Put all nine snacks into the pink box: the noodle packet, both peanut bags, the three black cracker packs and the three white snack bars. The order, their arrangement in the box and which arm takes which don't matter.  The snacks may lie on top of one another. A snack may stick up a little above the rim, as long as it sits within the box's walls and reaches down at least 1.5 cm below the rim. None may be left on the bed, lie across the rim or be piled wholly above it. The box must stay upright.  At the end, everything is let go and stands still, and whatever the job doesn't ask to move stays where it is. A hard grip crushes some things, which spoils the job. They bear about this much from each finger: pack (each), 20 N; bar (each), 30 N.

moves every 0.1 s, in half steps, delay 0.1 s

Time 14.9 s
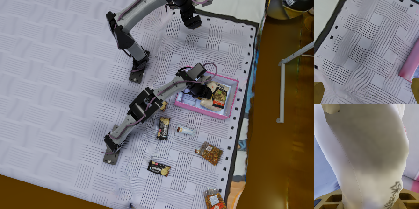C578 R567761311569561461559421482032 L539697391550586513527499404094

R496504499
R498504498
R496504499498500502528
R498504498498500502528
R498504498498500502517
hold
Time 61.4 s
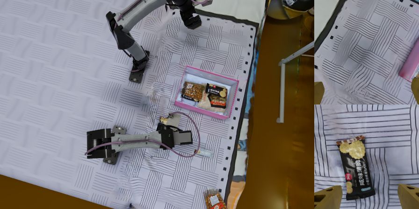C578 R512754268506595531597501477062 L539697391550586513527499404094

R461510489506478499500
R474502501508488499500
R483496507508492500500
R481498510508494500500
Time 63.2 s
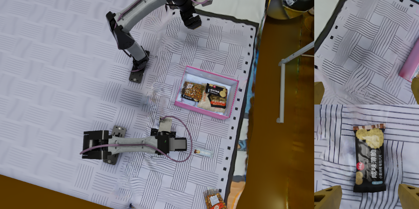C578 R507756267505594535599500485064 L539697391550586513527499404094

R536572530500504490500
R530576529499502494500
R526572528499502496500
R512560522498498500500
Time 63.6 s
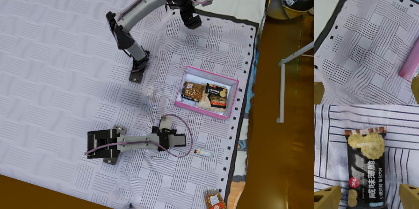C578 R509766271506593535599499485065 L539697391550586513527499404094

R497550517497496505500
R498532511
R501520506
R507512503
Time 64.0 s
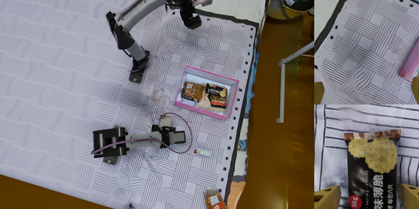C578 R508772273503594535599502488065 L539697391550586513527499404094

R506510501
R504510501
R502508502
R502506500
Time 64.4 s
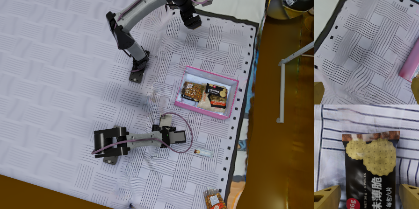C578 R508773274503594535599502488065 L539697391550586513527499404094

R502504498
R501502496
hold
hold
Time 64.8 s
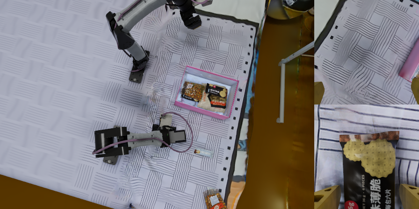C578 R509774274503594534599501487065 L539697391550586513527499404094

hold
R498500500500500500495
R498498500500500500495
R498498500500500500495
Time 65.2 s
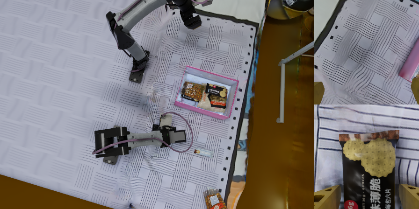C578 R509774274503594534599501487061 L539697391550586513527499404094

R500498500500500500495
R498498500500500500495
R498498500500500500495
R500498500500500500495
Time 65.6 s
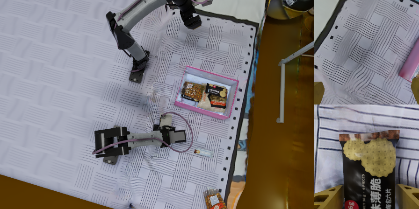C578 R509774274503594534599501487056 L539697391550586513527499404094

R500498500500500500495
R500498500500500500495
R500498500500500500495
R500498500500500500495
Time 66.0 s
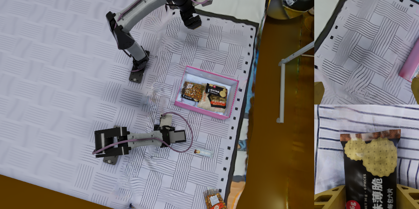C578 R509774274503594534599501487050 L539697391550586513527499404094

hold
hold
R500498500500500500508
R479466498498506511500
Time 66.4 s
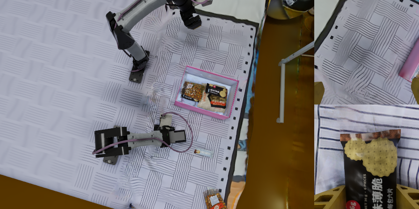C578 R508774274503594534599502487050 L539697391550586513527499404094

R460436493496512523500
R486388501495530519500
R524356510494546509500
R570346525495564497500
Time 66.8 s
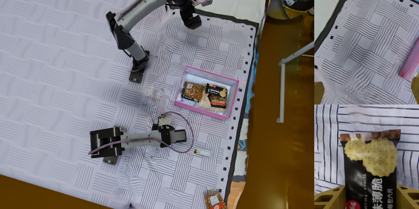C578 R508761274501595532597507477050 L539697391550586513527499404094

R593352538496574491500
R616380553505590483500
R634404564512600477500
R636446572518612478500
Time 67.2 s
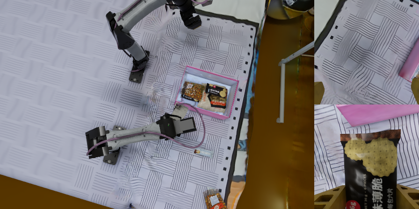C578 R524738282521593529583499444050 L539697391550586513527499404094

R638466576520620478500
R631482577520624478500
R628484576518626478500
R622488573516626479500
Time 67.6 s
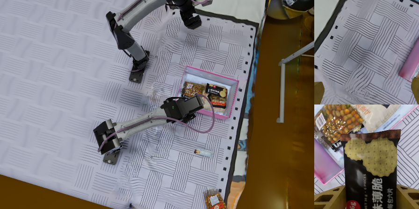C578 R538737296537591517543500410050 L539697391550586513527499404094

R617492568512626479500
R612496566510620478500
R606502564508612478500
R604534544504580487500
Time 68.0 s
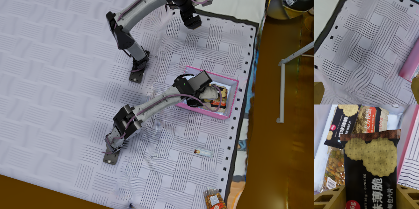C578 R555738311547588498491503400050 L539697391550586513527499404094

R602564522500550498500
R590584489495522505500
R584590468493506503500
R562574454493504503500
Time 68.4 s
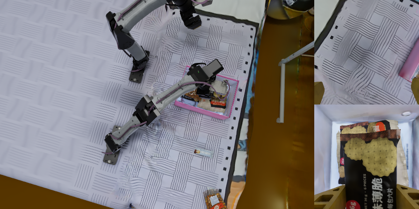C578 R567748316545589491474504404050 L539697391550586513527499404094

R556552461496504499500
R544526484499502494500
R533512500500500492500
R525502505500498492500
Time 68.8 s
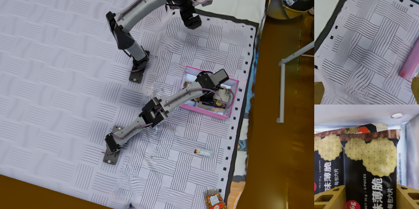C578 R572757309540590486470499405050 L539697391550586513527499404094

R525500505502498491500
R525500505500498492500
R523504504500498492500
R519504505501498494500
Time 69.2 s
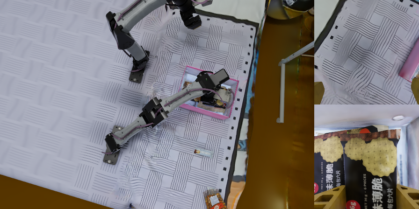C578 R573757310542590487471500404050 L539697391550586513527499404094

R512504500
R508504499
R506504497
R503502495
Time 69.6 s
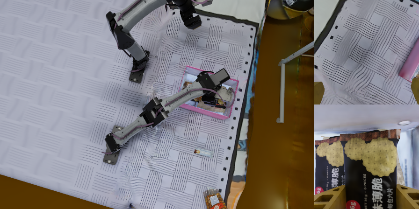C578 R575758311543589488472501404050 L539697391550586513527499404094

R503496495
R503492495
R504492497
R502494498
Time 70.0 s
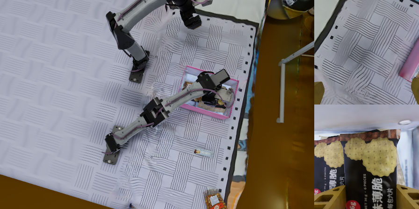C578 R575758310543589488472501404050 L539697391550586513527499404094

R500496498
hold
hold
R498500498500502500514
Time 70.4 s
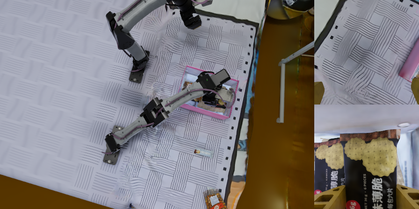C578 R575757310544589488471501404050 L539697391550586513527499404094

R498500498500502500511
R498500498500502500506
hold
hold
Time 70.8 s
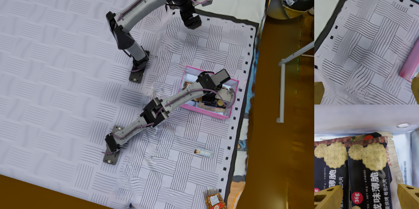C578 R576757310544589487471500404061 L539697391550586513527499404094

hold
R496466513505498493500
R495430527509498484500
R477392506513490483500
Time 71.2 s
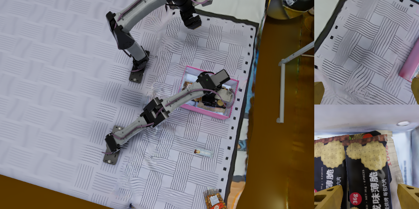C578 R575759310543589487471500404061 L539697391550586513527499404094

R466352482517484483500
R462364430515480491500
R476394397512478498500
R485452356505482507500
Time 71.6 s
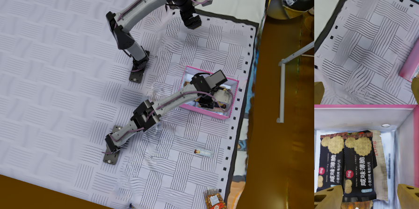C578 R568740301548588493477506403061 L539697391550586513527499404094

R485498346501482514500
R477524358501480514500
R476524372503476507500
R478520382506478501500
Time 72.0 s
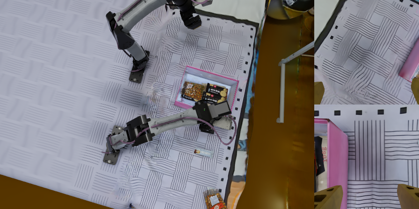C578 R565745274538592491476501403061 L539697391550586513527499404094

R484518385507480495500
R486522403507482495500
R487528419505484495500
R483526442504490499500
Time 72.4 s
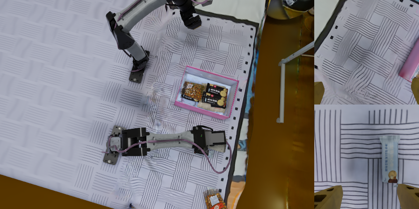C578 R558754249533594492477499403061 L539697391550586513527499404094

R477520453504496501500
R488500480504496499500
R497486496505496495500
R506478511505494493500
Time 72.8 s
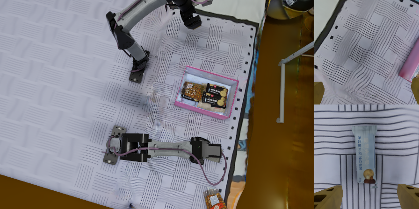C578 R554759241529595491476498403061 L539697391550586513527499404094

R507478513505494493500
R505478515505492493500
R505480515505492493500
R504482511505494495500
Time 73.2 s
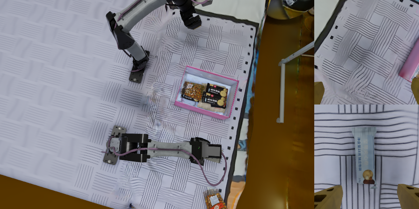C578 R555758242531595492477499403061 L539697391550586513527499404094

R503490507504496497500
R501498504
hold
hold
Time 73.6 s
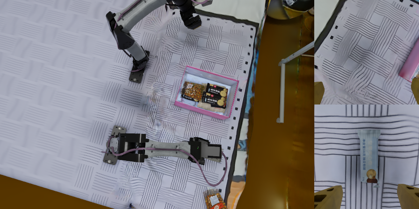C578 R555756243533594494479501402061 L539697391550586513527499404094

hold
hold
R520516496499500494495
R540530495500500488495
R548554493500500490495
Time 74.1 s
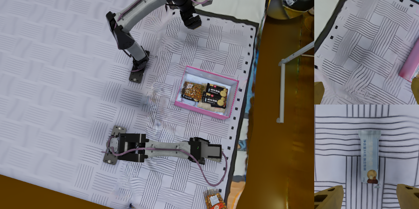C578 R556756243534594494479501402058 L539697391550586513527499404094

R543582492499500496495
R531602492501500504495
R522604490501500506495
R508586490500502508495
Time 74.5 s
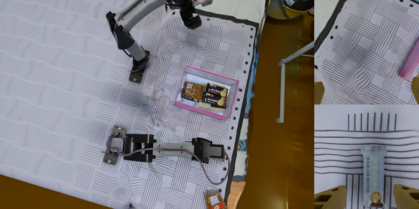C578 R562764242538592494480502402052 L539697391550586513527499404094

R498574490500502510495
R492556491500502510495
R492544491500502508495
R490536492500502508495
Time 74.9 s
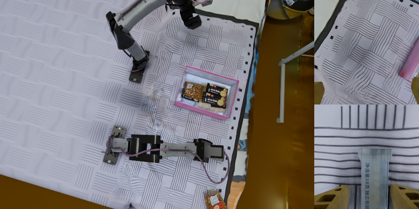C578 R563771242536593494480502402044 L539697391550586513527499404094

R493534493499502506495
R491534494500502508495
R491534494500502508495
R491530494499502506495
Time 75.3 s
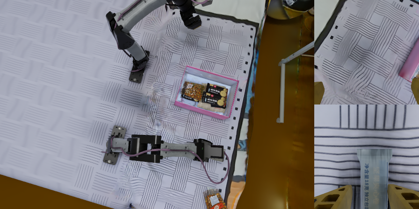C578 R563772242535593494479502402038 L539697391550586513527499404094

R491522498501502506495
R496510499500500502495
R496506501500500502495
R498506500500500502495
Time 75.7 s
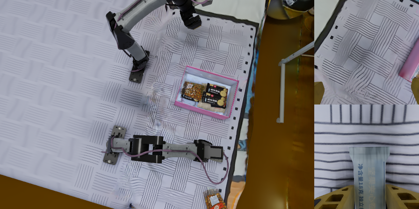C578 R562774241533594494479501402032 L539697391550586513527499404094

R496506503500500502495
R496506503500500502495
R496506503500500502495
R496506503500500502508
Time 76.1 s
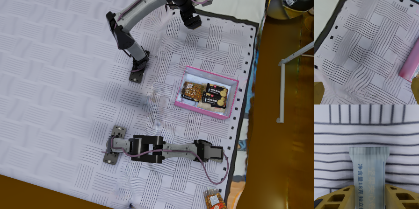C578 R562774241533594494479501402030 L539697391550586513527499404094

R496506503
R496506503
R496504501
R496504501
R478474502502504510506
R460442503502510520500
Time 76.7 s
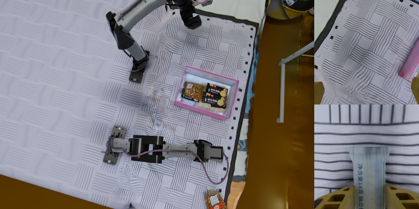C578 R562774241533594494479501402030 L539697391550586513527499404094

R470396536503514514500
R488356565501518506500
R520326604500516488500
R537310623499514476500
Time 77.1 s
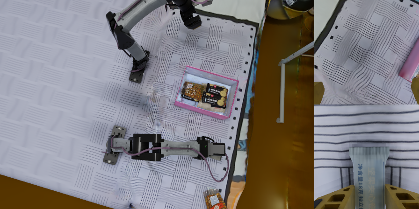C578 R560766250523597494474500403030 L539697391550586513527499404094

R546316636502516469500
R552330637505518464500
R565358649512520453500
R575396661519520448500
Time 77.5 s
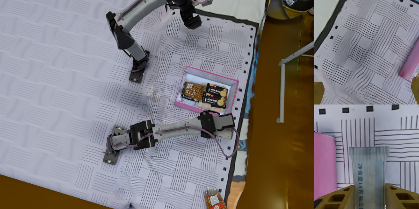C578 R570741276540592497473509404030 L539697391550586513527499404094

R568436666521520451500
R573446671523518449500
R559470660520516456500
R542488647515514463500
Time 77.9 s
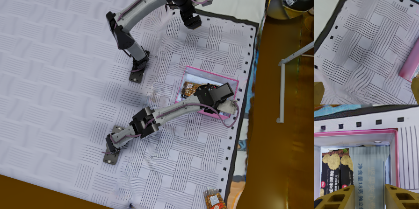C578 R576743305553585503473520406030 L539697391550586513527499404094

R521526600504508487500
R510556563494504509500
R522544530493502507500
R530526507496504501500
